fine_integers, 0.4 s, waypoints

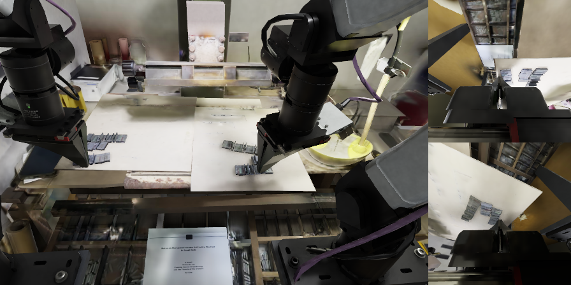R 180 -149 29, 13 0 -99, -95 -29 -12, 0. L 219 190 18, -2 3 -100, 99 -12 -3, 0. Camera -162 -10 347, 79 -10 -61, -9 -100 4
17950,-14890,2909,-24557,18283,-1595,0,21851,18964,1795,-23188,-20641,-21,0

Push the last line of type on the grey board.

20501,-14786,5893,-22350,19188,-2888,0,23558,19701,1783,-23547,-20835,-847,0
